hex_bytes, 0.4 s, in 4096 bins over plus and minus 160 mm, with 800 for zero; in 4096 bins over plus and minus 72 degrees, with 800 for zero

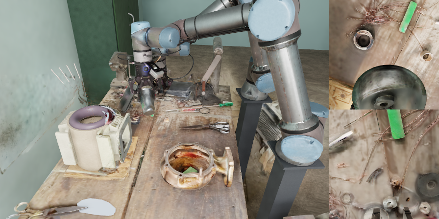R -19 655 1215, 7 99 16, -95 1 32, 30. L -81 545 948, 5 99 -14, 96 -1 29, 64. Camera 713, 0 53 84, 100 0 0

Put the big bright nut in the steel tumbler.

8067FF7F17FB8047F7A6C800800800800800800B76
